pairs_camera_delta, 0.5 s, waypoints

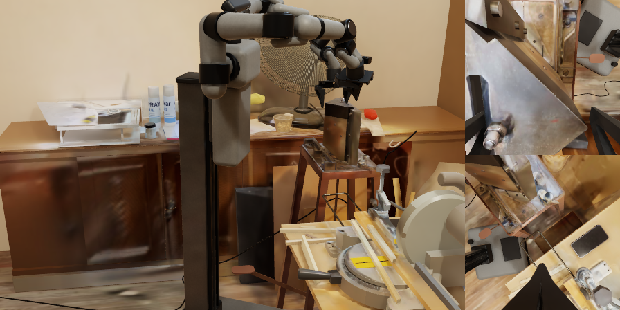R 416 -194 1855, 20 74 65, 87 17 -46, 0. L 384 -191 2099, 3 99 14, -99 5 -14, 87. Base. Camera 879, 0 -94 -34

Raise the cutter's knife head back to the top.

L: position x=+4 y=+0 z=+1 rotation rx=-0.1 ry=+0.2 rz=-0.6 grip=-21 | base forward=+0 left=+0 turn_left=+0.0
